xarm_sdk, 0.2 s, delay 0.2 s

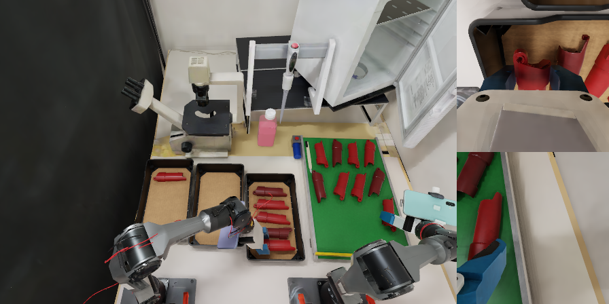R 223 -519 80, 57 -15 -80, -27 -96 -1, 45. L 144 -82 52, 2 -29 -96, 100 -1 2, 36. Camera -117 25 1007, 56 2 -83, 1 -100 -2
right.set_servo_cartesian([222.6, -519.1, 80.5, -179.0, -36.5, -16.4])
right.set_gripper_position(297)
left.set_servo_cartesian([143.8, -81.9, 52.1, 178.9, 17.1, 89.4])
left.set_gripper_position(239)

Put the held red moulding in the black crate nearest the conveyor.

right.set_servo_cartesian([226.2, -520.2, 60.7, -180.5, -36.4, -15.1])
right.set_gripper_position(306)
left.set_servo_cartesian([144.5, -84.7, 26.1, 179.8, 17.4, 89.6])
left.set_gripper_position(195)
